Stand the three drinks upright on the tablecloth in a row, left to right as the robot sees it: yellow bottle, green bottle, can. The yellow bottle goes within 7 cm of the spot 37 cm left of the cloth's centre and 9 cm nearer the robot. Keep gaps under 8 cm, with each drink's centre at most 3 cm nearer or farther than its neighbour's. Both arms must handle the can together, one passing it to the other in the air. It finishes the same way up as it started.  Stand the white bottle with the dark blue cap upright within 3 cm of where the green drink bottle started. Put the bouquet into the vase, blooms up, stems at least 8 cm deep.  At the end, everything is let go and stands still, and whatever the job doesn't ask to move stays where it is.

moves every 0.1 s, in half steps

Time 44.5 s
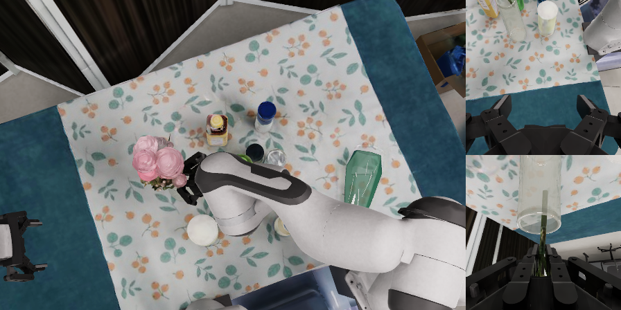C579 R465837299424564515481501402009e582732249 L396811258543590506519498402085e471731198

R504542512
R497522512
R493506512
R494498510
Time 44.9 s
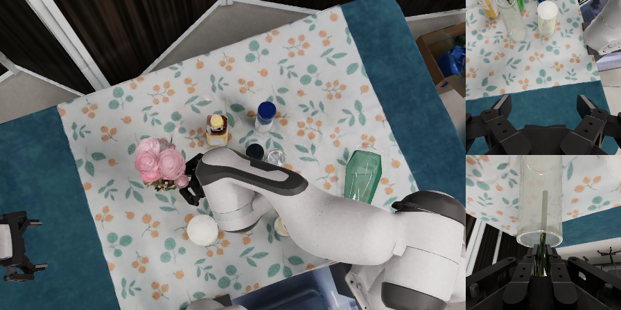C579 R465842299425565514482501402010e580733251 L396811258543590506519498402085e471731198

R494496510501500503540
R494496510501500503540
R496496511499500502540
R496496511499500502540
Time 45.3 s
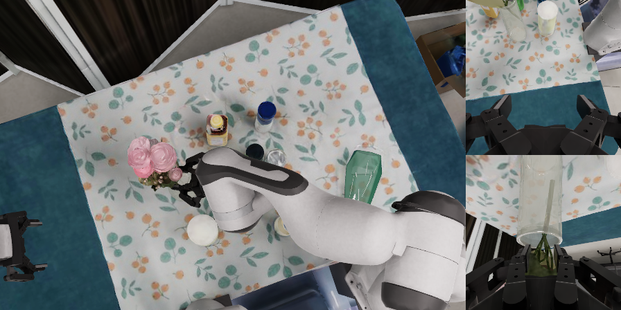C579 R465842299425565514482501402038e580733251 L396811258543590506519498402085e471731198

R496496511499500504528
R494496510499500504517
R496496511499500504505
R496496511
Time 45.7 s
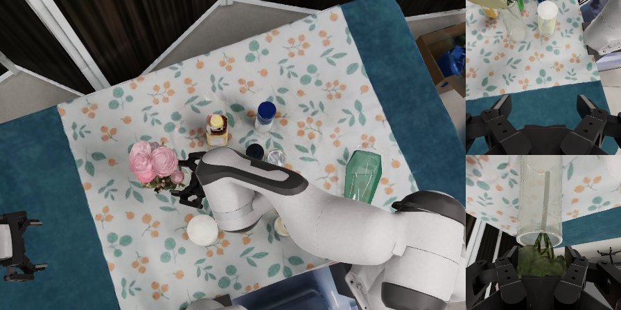C579 R465842299425565514482501402060e580733251 L396811258543590506519498402085e471731198

R517494507
R538494502
R561494498
R579490490
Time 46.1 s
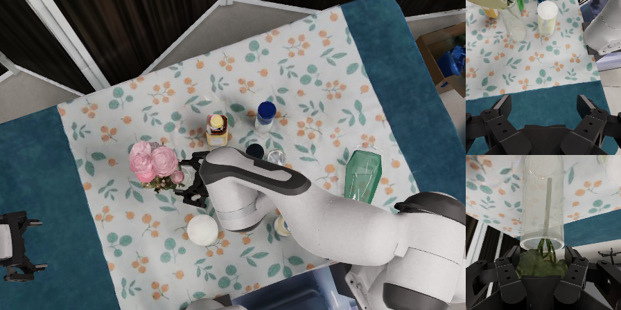C579 R469843300426566515481501402060e582732250 L396811258543590506519498402085e471731198

R596484484
R607480480
R587480481
R590476478499498504525
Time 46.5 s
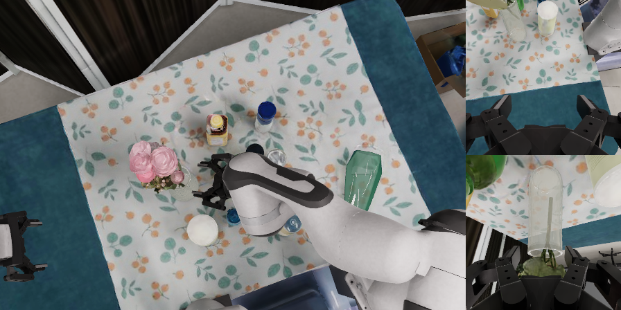C579 R480842298426565516481502402061e590730242 L396811258543590506519498402085e471731198

R589474477499498504525
R587476476497498503524
R580478476497496503512
R561482477497496503500
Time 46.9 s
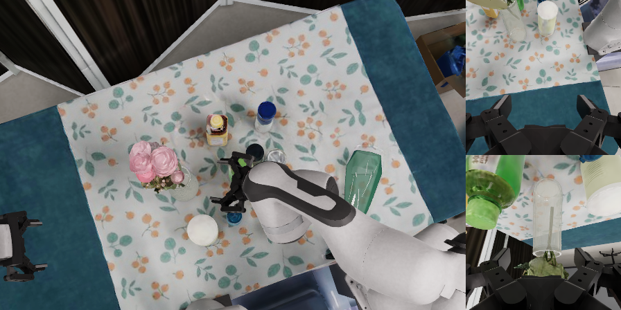C579 R490840297426565517480502402085e598730234 L396811258543590506519498402085e471731198

R552482477497496503500
R543484478495496502500
R539486479495496502500
R536486480495496502500
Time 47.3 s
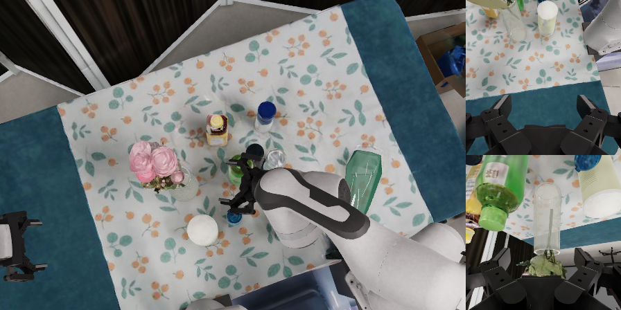C579 R495837296425564517480502402085e605730229 L396811258543590506519498402085e471731198

R533488481496496500500
R533488481
R531490480
R531490480
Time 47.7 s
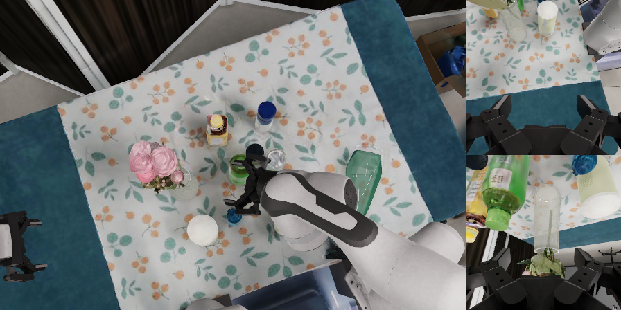C579 R498836296425564517480502402085e609731227 L396811258543590506519498402085e471731198

R526492482
R522496483
R517498485496496500500
R514500486496496500500
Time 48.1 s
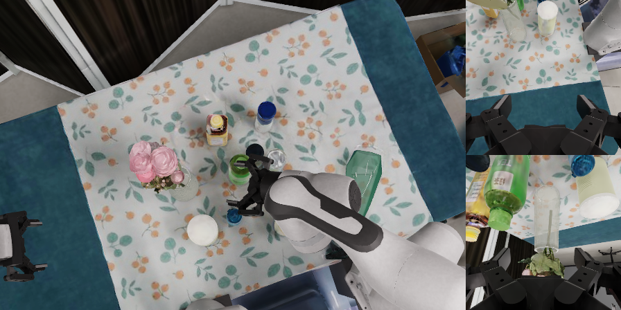C579 R500835295425564517480503402085e611732225 L396811258543590506519498402085e471731198

R514500486496496500500
R514500486496496500500
R513500488496496500500
R513500488
R511500487
R511500487
R511500487
R513500488
R513500488
R513500490
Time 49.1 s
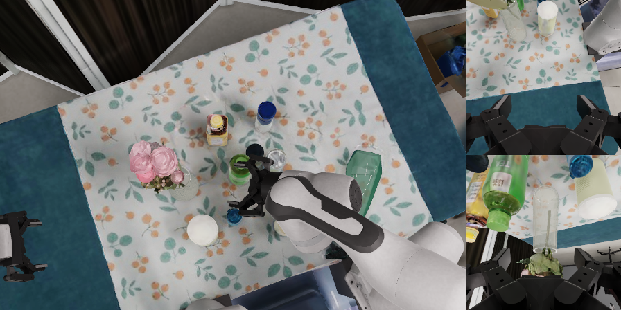C579 R500835294425564516481502402085e611732225 L396811258543590506519498402085e471731198

R510498491
R510498491
R509500493
R509500493
R509500493
R509500493
R509500493
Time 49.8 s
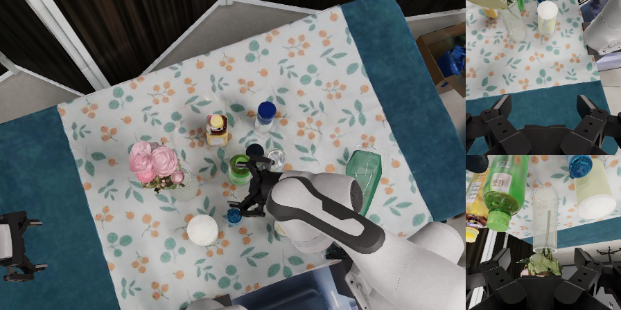C579 R500835294425564516481502402085e612732224 L396811258543590506519498402085e471731198

R509500493
R509498495
R506498496
R504498500
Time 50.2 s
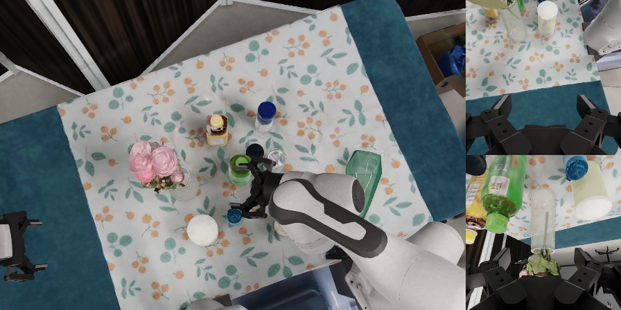C579 R501835293424564514482501402085e613732223 L396811258543590506519498402085e471731198

hold
hold
hold
hold
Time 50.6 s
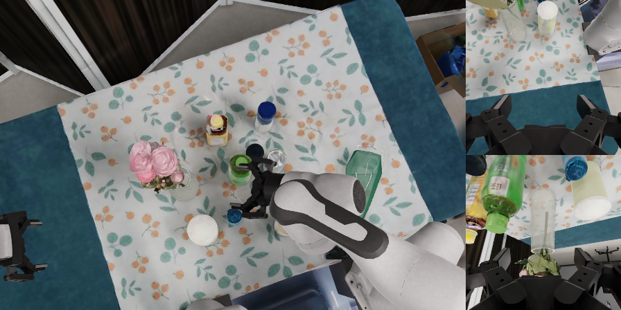C579 R502835293424564514482501402085e614732223 L396811258543590506519498402085e471731198

R514488514499496487500
R529474524498492473500
R543462534498490463500
R553452536499490459500e528524434
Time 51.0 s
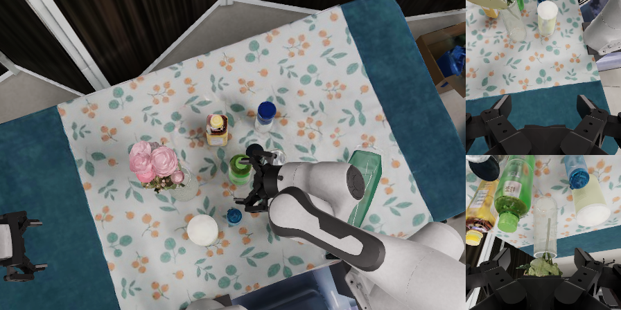C579 R504833296432573510487501401085e615733221 L396811258543590506519498402085e471731198

R566456541499488454500e507526423
R579460550500488451500e484522427
R582472560501490449500
R568482561501490453500
